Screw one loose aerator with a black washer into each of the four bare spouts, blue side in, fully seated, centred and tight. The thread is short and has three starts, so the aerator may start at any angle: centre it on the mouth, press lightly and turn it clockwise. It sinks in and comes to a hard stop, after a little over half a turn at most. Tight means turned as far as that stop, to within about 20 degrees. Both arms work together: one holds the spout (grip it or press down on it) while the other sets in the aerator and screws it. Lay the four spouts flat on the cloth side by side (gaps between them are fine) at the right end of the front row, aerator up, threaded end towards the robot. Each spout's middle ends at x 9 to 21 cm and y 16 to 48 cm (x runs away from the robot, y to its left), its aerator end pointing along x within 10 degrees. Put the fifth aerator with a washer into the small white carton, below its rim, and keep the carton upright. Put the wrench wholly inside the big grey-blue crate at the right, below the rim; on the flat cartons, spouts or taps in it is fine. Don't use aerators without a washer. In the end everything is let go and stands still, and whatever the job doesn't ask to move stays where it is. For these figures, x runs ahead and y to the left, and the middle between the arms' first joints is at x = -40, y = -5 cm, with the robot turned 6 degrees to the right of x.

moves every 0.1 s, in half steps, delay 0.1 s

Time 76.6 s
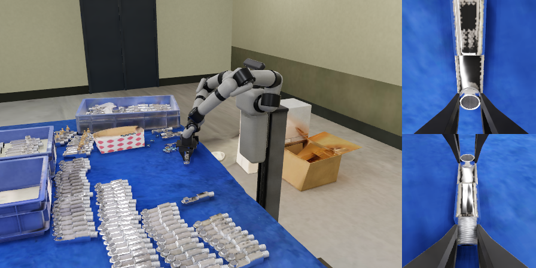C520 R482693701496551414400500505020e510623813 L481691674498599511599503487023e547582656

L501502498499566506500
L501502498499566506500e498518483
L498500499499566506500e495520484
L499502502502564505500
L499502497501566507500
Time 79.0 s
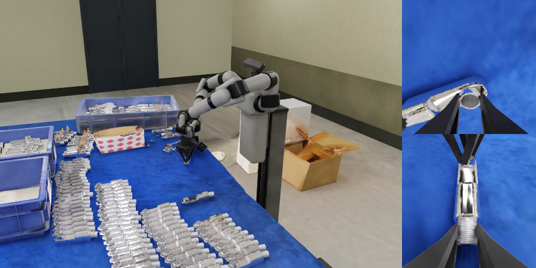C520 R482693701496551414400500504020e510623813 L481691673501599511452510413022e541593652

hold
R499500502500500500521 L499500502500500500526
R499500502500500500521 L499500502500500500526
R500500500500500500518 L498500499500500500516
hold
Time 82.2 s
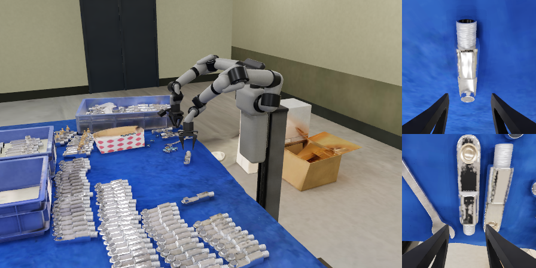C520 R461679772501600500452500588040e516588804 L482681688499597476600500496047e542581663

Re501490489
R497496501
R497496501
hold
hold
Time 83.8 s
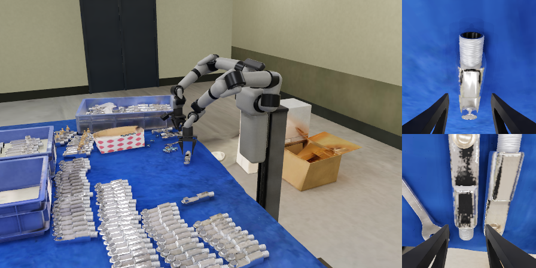C520 R465687776502600501452500588040e517587803 L482689689499597477600500497047e538586663

R487504486 L501520498
R498512495 L501510498
R499516497 L499504497
R500516496e492494482 L499502497
R500516496e493492480
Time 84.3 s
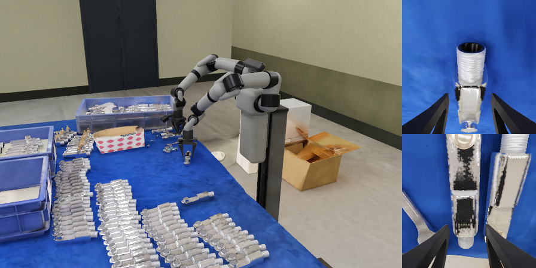C520 R464690775500600501452500588040e516587802 L482693689499597478600500497047e536588663

R499510493 L499502497
R492502489
R498502495
R500500496497500501461 L499500497498502499460
R500500496497500501461 L499500497500502500460
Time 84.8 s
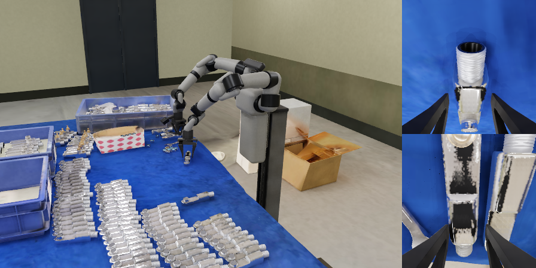C520 R464692776500600501452499588034e515586799 L482693689499597477600500496039e536588663

R500500496498500499473 L502500501500500500468
R502502496498500499473 L502500501500500500472
R502500496500500500473 L502498501500500500472
L500498500500500500472
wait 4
R501480498 L500486500
R500462500 L500470500
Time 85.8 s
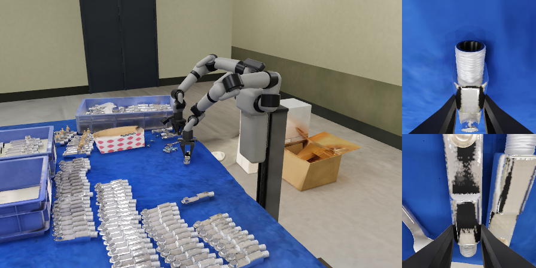C520 R464692775500600501452500588028e515586799 L482693688499597476600500496028e537588663

R501432485500494500490 L502448488500506500490
R500410470499490502490 L501432473500508500490
R511434422498472504490 L504446427499520502490
R521470388499458502490 L507468392498532504490
R533492370501450498490e475478434 L521486363498534499490
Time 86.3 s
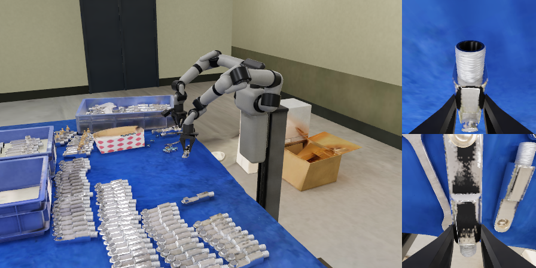C520 R466678764500600499441500581028e519580797 L482683681495597477598501482028e546580660

R532494371502450501490e475478425 L518486364500536500490
R525492377503450504490 L511484367499536502490
R526496375502450501490 L508482361498534504490
R527502371502450501490 L511486364500536504490
R533510374502452501490 L512488365500538504490
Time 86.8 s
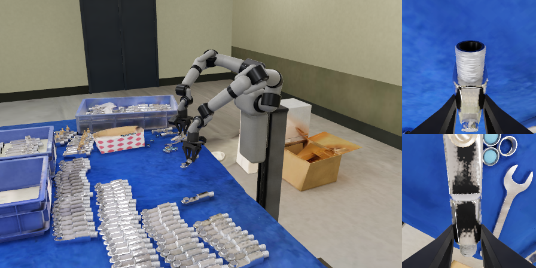C520 R474676731500600499413500549028e512578780 L487681649488597480585500448028e562578649

R535514378503452499490 L514492366499538502490
R531512378503452499490 L518496368500536500490
R520520392502458501490 L518498371500536500490
R520530406502464501490 L516494372502538501490e488538473
R512546449502480501490 L515498385502536501490e479542475
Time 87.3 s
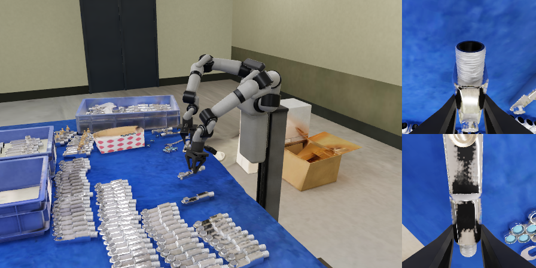C520 R482680700500600499400500510028e505582761 L490680615481597486560500420028e565583643

R501550482502494501490 L519506392500530500490
R491540500 L516532433501518498490
R487528507 L504552472501508498490
R488518505 L491558509504506500490
R487516502 L487550507
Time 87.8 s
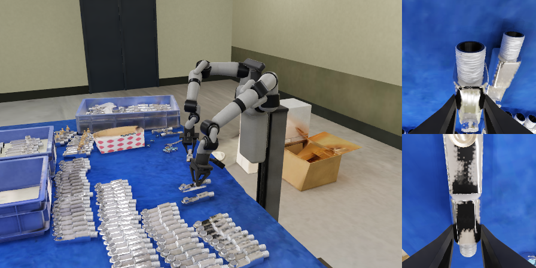C520 R485689696502600500400502504028e502588754 L494686596479597490545500411028e560592639

R487510502 L493528496
R489506503 L494514494
R489502503 L491510500
R489502503 L491510500
R488502505 L492506498e505508491
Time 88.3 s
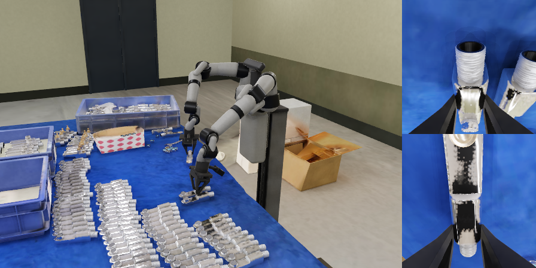C520 R484691695502600500400502504028e501590754 L494693596479597490545501411028e558597638

R488502505 L492500498e507506492
R492500502
R495500502 L514502492
L508500493
L506500497
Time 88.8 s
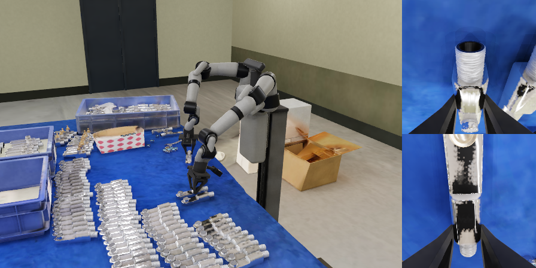C520 R483691696501600500400501504028e501590754 L491693597476597491544502410028e558598637

L505500496
L505500496
hold
hold
hold
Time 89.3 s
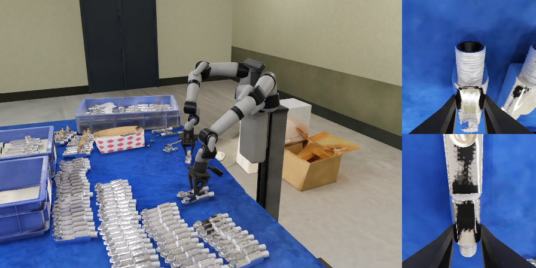C520 R483691696501600500400501504028e501590754 L492693596477597490544502410028e558598637

hold
hold
R501500498500500500515 L500500500500502500517
R500500500500500500515 L499500502500502500517
R500500500500500500513 L498500504502500501516
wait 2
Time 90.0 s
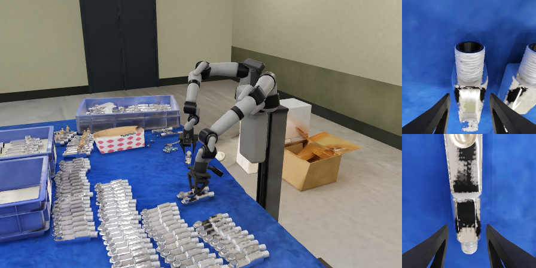C520 R483691696501600500400501504041e502589754 L492693596478597490544501410044e558597637

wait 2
R502480501 L499480502
R503460499 L499460502
R487444525500488500505 L500426509503492499500
R470436547500474500505 L497404521505484498500
R442458585500462500500 L500420546511466492500
